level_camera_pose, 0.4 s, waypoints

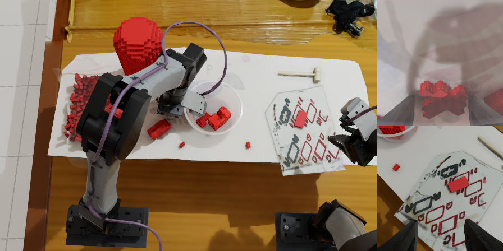R 346 759 245, -45 77 46, 72 1 69, 42. L -65 918 378, -18 98 2, -15 -1 -99, 49. Camera 933, -1 94 33, 100 1 0
R587690311455577546572501569042 L484729345482598502485499401049

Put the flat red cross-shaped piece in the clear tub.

L484729345482598502485499401000
